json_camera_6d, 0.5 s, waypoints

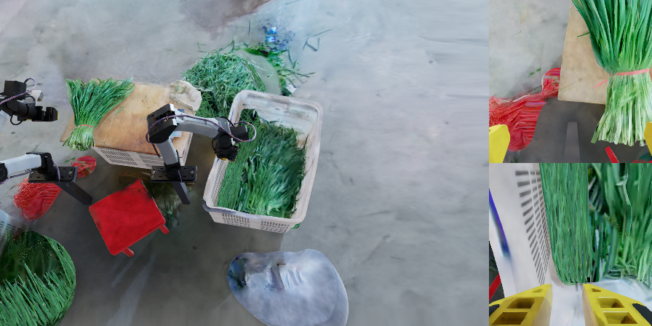R -75 -18 1446, 5 48 87, 96 22 -18, 21. L -881 -204 1380, 1 4 100, 100 0 -1, 94. Camera 1703, 0 -45 -89
{"right": {"position": [-0.075, -0.018, 1.446], "rotation": [0.276, -0.848, 0.453, 0.960, 0.217, -0.178], "gripper": 0.021}, "left": {"position": [-0.881, -0.204, 1.380], "rotation": [-0.002, -0.999, 0.045, 1.000, -0.002, -0.009], "gripper": 0.094}}

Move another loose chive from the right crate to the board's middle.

{"right": {"position": [0.115, 0.098, 1.448], "rotation": [0.314, -0.850, 0.424, 0.891, 0.109, -0.440], "gripper": 0.022}, "left": {"position": [-0.881, -0.204, 1.380], "rotation": [-0.002, -0.999, 0.043, 1.000, -0.002, -0.009], "gripper": 0.094}}
